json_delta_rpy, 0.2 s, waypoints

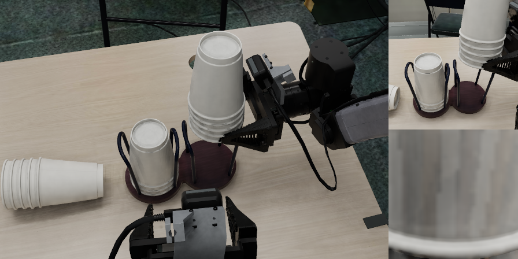R 350 -47 169, -6 100 -3, 100 6 -6, 87. L 156 38 262, 95 -10 -28, -10 -100 0, 94. Camera -94 82 819, 55 -11 -83, -19 -98 0

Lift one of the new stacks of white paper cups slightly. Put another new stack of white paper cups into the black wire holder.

{"right": {"position": {"x": 5.4, "y": 7.6, "z": -18.7}, "rotation": {"roll": 2.1, "pitch": -3.1, "yaw": -1.5}, "grip": 0.90}, "left": {"position": {"x": 0.0, "y": -0.1, "z": -0.2}, "rotation": {"roll": 0.1, "pitch": 0.0, "yaw": 0.0}}}
